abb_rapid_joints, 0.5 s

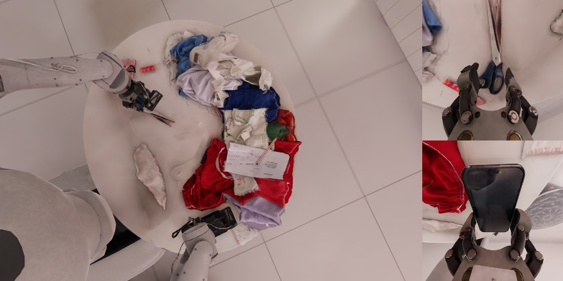R joints -69 -55 42 -97 -49 45 76, 288 -185 45, 1 0 -100, -1 -100 0, 81. L joints 95 -45 -76 -94 69 -42 -44, 281 341 53, 15 -23 -96, -85 -53 -1, 52. Camera 395 -33 1107, 6 12 -99, 90 -43 0
T_ROB_R: MoveAbsJ [-69.4,-54.5,42.2,-97.2,-49.3,44.6,76.4], vmax, fine, tool0;
T_ROB_R: g_MoveTo 80.9;
T_ROB_L: MoveAbsJ [95.5,-45.0,-76.3,-94.1,69.3,-41.9,-44.1], vmax, fine, tool0;
T_ROB_L: g_MoveTo 52.2;

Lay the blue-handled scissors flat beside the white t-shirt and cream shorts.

T_ROB_R: g_MoveTo 39.5;
T_ROB_L: MoveAbsJ [94.4,-36.9,-71.7,-91.3,70.7,-44.2,-37.4], vmax, fine, tool0;
T_ROB_L: g_MoveTo 92.5;
